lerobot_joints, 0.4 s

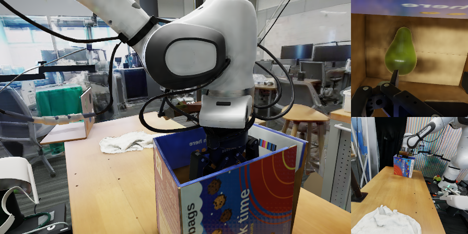R joints -13 11 2 -124 2 136 75, 550 -109 118, 1 0 -100, 100 4 1, 88. Camera 329 -391 393, 37 88 -30, 91 -41 -5
{"j1.pos": -13.4, "j2.pos": 10.9, "j3.pos": 2.1, "j4.pos": -124.4, "j5.pos": 2.0, "j6.pos": 135.9, "j7.pos": 75.1, "grip.pos": 100}

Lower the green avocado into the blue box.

{"j1.pos": -13.4, "j2.pos": 1.4, "j3.pos": 1.7, "j4.pos": -118.1, "j5.pos": 2.0, "j6.pos": 119.3, "j7.pos": 75.1, "grip.pos": 100}
